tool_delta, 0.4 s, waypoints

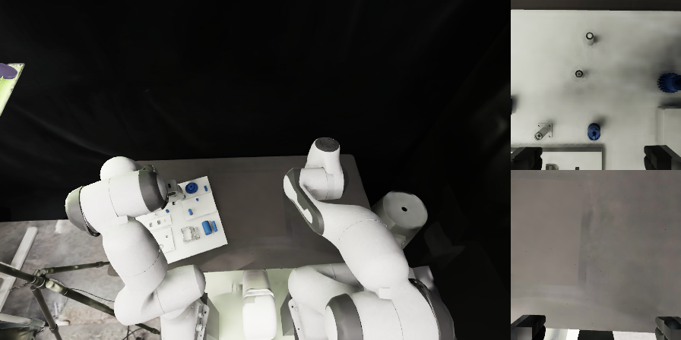R 213 897 522, 1 100 1, 100 -1 8, 78. L -411 1138 590, 0 100 0, 94 0 34, 73. Camera 1208, 1 82 57, 100 -1 0

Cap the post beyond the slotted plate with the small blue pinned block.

L500500542500500501488
